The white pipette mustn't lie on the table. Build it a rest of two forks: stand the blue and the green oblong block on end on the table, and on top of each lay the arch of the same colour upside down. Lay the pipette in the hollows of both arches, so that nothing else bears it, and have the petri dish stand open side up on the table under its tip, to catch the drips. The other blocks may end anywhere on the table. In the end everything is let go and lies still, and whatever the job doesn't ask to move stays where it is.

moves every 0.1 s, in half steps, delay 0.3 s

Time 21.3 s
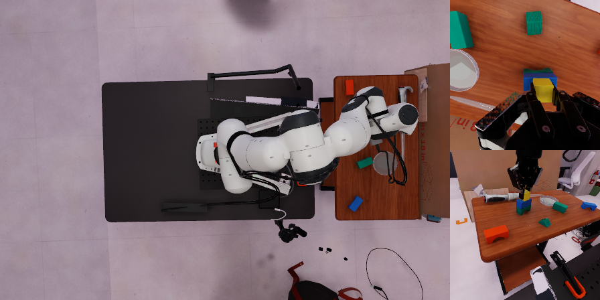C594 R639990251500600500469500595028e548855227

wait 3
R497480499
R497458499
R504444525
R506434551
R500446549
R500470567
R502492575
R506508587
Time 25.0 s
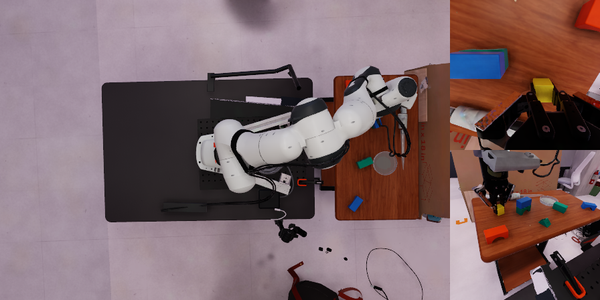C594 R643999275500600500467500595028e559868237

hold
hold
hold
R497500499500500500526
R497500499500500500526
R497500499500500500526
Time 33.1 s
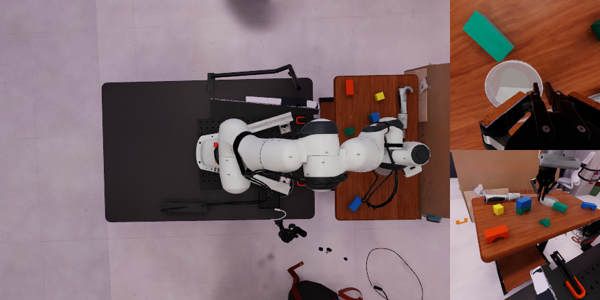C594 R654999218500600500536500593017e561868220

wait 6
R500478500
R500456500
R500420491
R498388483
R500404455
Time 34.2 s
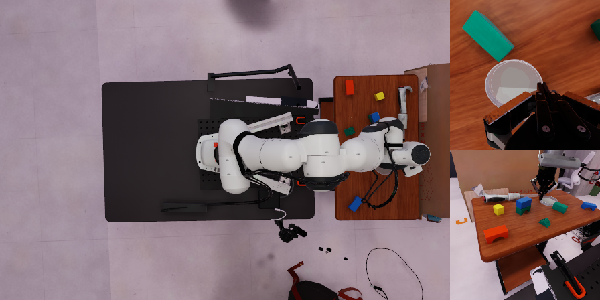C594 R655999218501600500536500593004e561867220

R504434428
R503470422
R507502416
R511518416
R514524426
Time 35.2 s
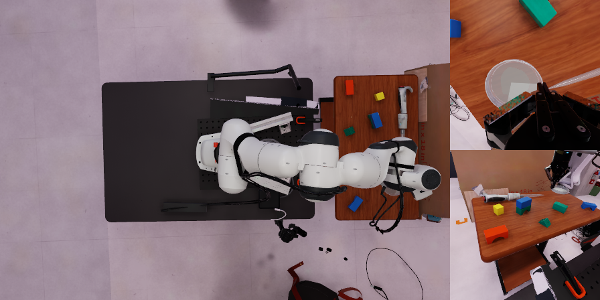C594 R660992196502600500536499593004e560866212

R520520447
R515514463
R512516474
R507518483
R504520487
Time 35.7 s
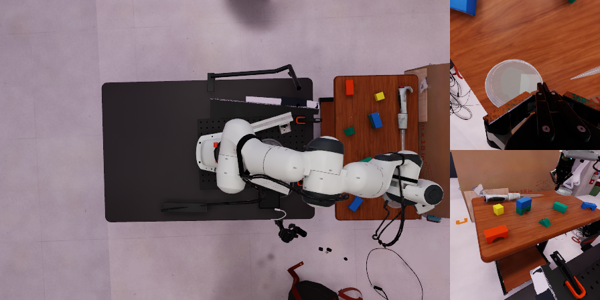C594 R664997184502600500536499593004e563872207

R504518487
R503516487
R504514489
R503514492
R502516495
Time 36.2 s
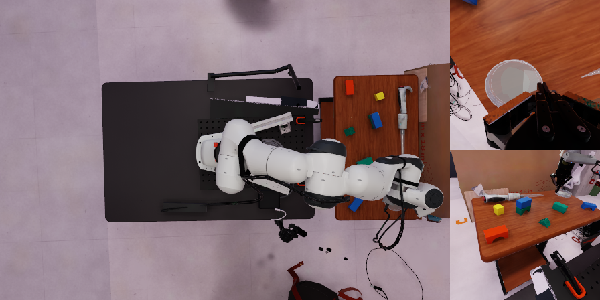C594 R665999181501600500536499593004e565876206

R503510496
R503506496
R503500496
hold
hold
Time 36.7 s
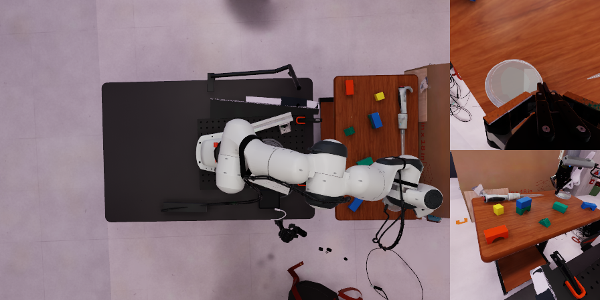C594 R665999180500600500536500593004e567878205

hold
hold
hold
hold
hold
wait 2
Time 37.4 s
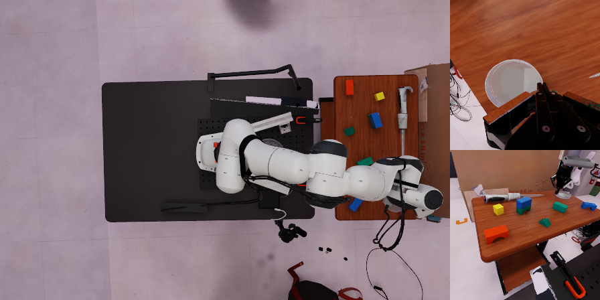C594 R666999179501600500536500593004e567879205

hold
hold
hold
hold
R500500500501502502528
R500500500500502500528
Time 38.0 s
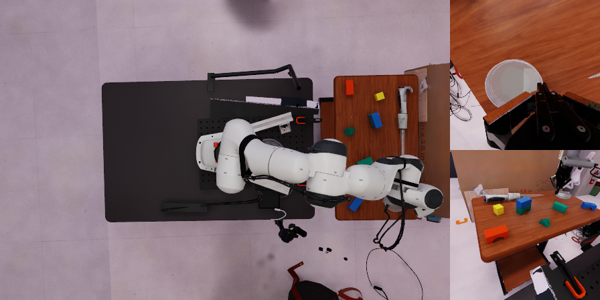C594 R666999180500600500536500593004e567879206

R500500500500500500525
R500500500500500500515
R500500500500500500505
hold
hold
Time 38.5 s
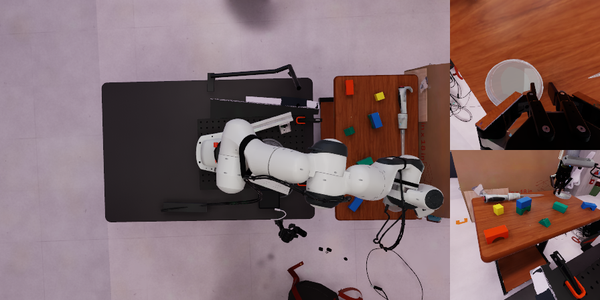C594 R666999180500600500536500593030e567879206

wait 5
R494486514503506505500
R488470529505512513500
R480448553511524521500
R474430573514530529500
R469426585518534531521
R467428586519536533521
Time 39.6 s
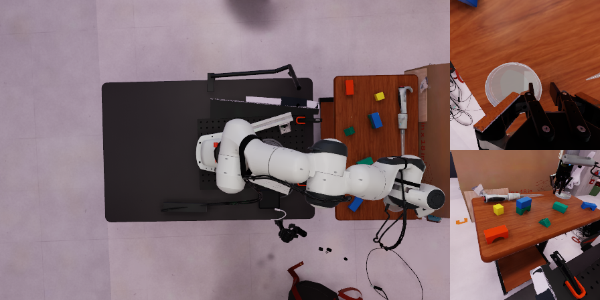C594 R664999181496600502539500592033e567879206

R475450562514528524517
R476462559514528524507
R472468564518532527500
R469470576522536529500
R472474581526538529500
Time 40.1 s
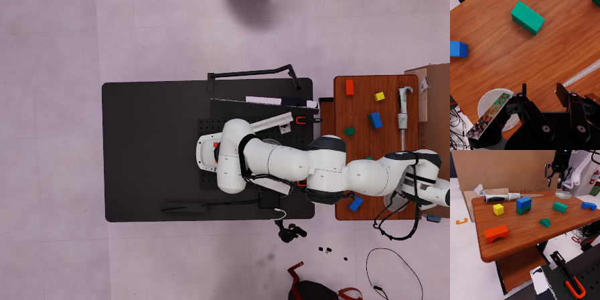C594 R659991196478597514555500584054e567878208

R473482583528540529500
R472488581530540528500
R472494577531540529500
R470498578532540529500
R471502580533540526500
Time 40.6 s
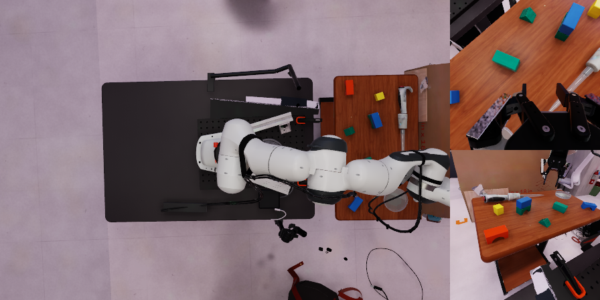C594 R653986211466588534571500571054e567879208

R470506578532540524500
R472504556525530519500
R472504550522526518500
R473504545521524514500
R473504545521524514500
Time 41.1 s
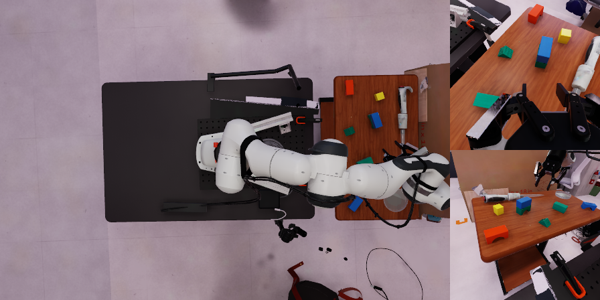C594 R648986227464573559585498553054e568881205

R477504539515522512500
R480506530513520512500
R484506526509518509500
R487506522508516507500
R489508519507516505500
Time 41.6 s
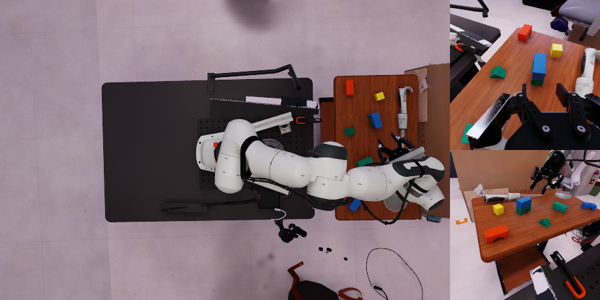C594 R644987235467561572590499543054e568881203

R489508519507516505500
R491508518505516506500
R491508513504514504500
R494506510502512504500
R494506505499510503500
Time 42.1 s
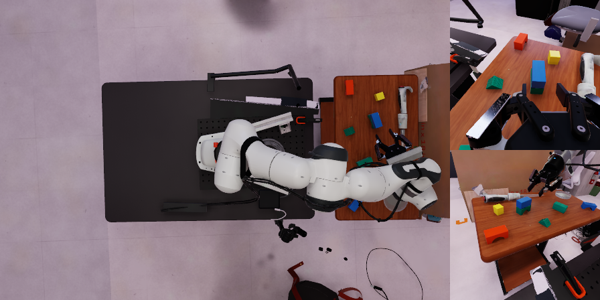C594 R643988239469555577592499538054e568881202

R496504502498508501500
R496504500498506501500
R496502500498506501500
R496502500498506501500
R496500500498506501500
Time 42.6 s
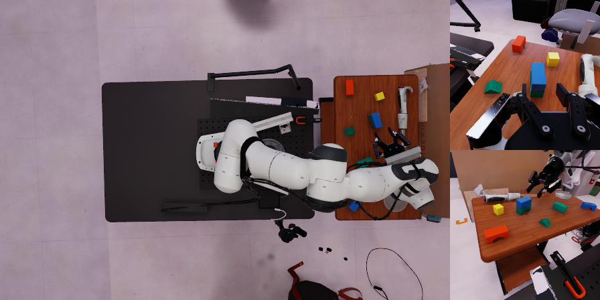C594 R642989241470553580594499535054e568881202

R495498498
R496494500
R497492499
R498494501
hold
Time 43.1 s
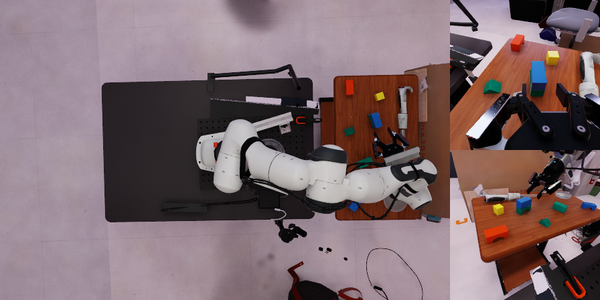C594 R642990241472553580594500533054e567881201

hold
hold
R502504499
hold
hold
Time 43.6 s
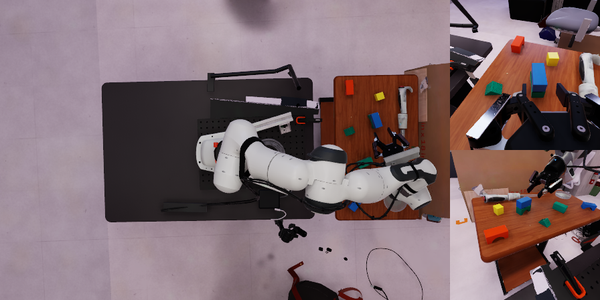C594 R641988241473553580595500532054e566879201

R498510514
R494518528
R489526541
R485532550
R485530546
R488526535
R495518521
R497512508
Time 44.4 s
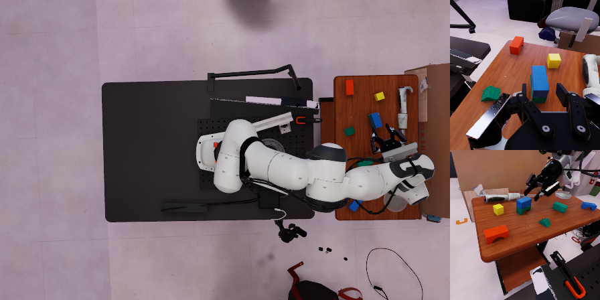C594 R640991246473553580595501532054e567879202

R501508502501500497488
R503506501501500497488
R500506500501498497492
R500504500
R500504500
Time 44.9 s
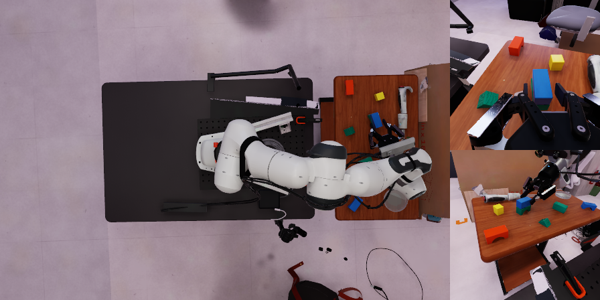C594 R639993249473553580595501531046e567879204

R500504500
R500504500
R500504500
hold
hold
